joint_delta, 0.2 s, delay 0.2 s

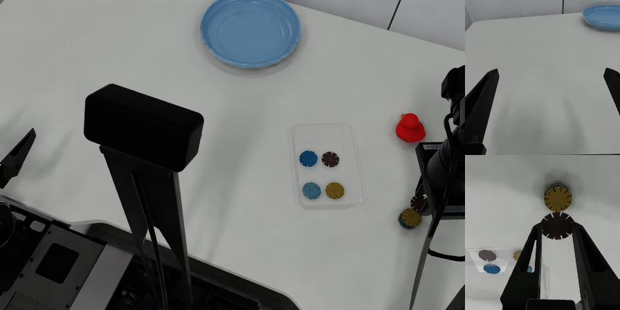R joints 9 104 -77 62 1 75, 260 -289 70, 0 1 -100, -92 -40 0, 29. L joints 0 1 -1 0 -2 3, 123 325 116, 100 -3 -3, -3 -100 -6, 97. Camera -92 -132 690, 45 18 -87, 37 -93 0

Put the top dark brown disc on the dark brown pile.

R571543415541499571499
